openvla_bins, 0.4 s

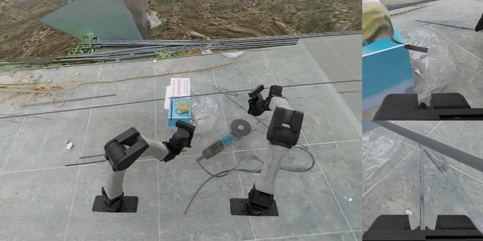R 398 -47 1158, -44 -4 90, 76 -54 35, 8. L 44 88 1084, 43 -43 80, 89 36 -28, 0. Camera 946, -3 -57 -82

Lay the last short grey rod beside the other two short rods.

127 131 122 125 126 125 0 132 120 134 128 128 128 0
